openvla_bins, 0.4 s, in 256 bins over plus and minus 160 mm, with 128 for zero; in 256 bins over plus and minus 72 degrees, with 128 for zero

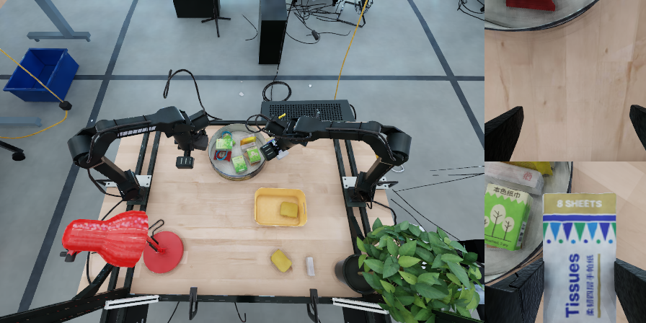R 148 -61 908, -18 12 98, 84 -49 21, 48. L -212 -32 884, 1 41 91, -1 91 -41, 79. Camera 910, -1 -41 -91

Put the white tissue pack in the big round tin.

47 150 122 129 137 149 145 83 150 109 128 128 128 255
